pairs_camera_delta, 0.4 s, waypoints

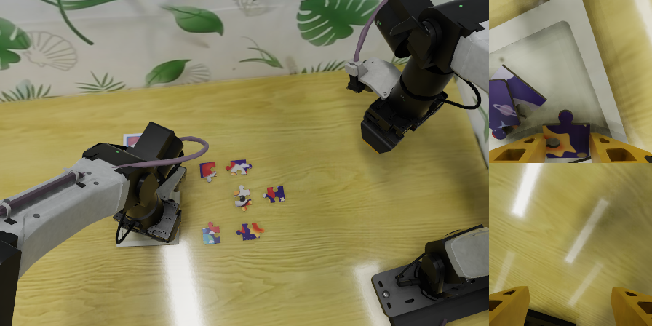R 235 -54 690, 0 40 92, 75 -61 27, 55. L -156 111 757, 1 41 91, 95 28 -13, 29. Camera 753, 0 -40 -92

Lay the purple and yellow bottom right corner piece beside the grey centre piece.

R: position x=+0 y=+0 z=+0 rotation rx=-0.2 ry=-0.1 rz=+0.1 grip=+1 | L: position x=+8 y=-28 z=-25 rotation rx=+3.7 ry=+1.5 rz=-0.7 grip=-3
